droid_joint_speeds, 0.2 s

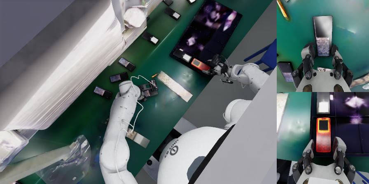R joints -151 -55 132 -93 -52 -36 -3, 164 -559 32, 76 10 -64, 13 -99 0, 64. L joints 8 -105 28 -44 38 -50 -16, 357 -151 17, -21 -34 -92, -85 53 0, 54. Camera 274 6 952, 13 -15 -98, -76 -65 0

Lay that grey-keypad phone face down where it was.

[-0.20, -0.05, 0.23, -0.24, 0.18, -0.03, 0.16, 0.48, -0.14, 0.11, -0.07, -0.24, -0.17, 0.02, -0.18, 0.70]
